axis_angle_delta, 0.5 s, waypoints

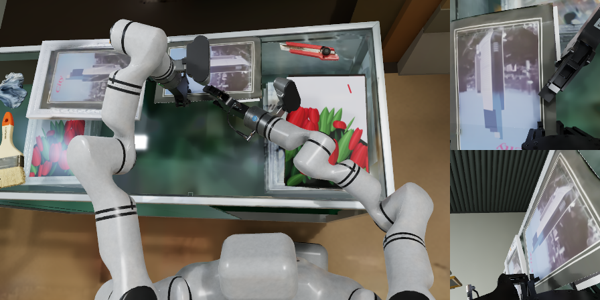R 473 151 42, 54 77 -34, -21 -27 -94, 57. L 475 223 45, 12 0 -99, -99 -2 -12, 25. Camera 125 -18 849, 24 16 -96, 4 -99 -15

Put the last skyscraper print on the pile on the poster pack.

right position: 0.6 -0.4 0.6; rotation: 0.97 0.17 -0.16 8.4; gripper: 1.8
left position: -0.8 4.7 6.2; rotation: 0.00 -1.00 -0.10 14.3; gripper: 3.0
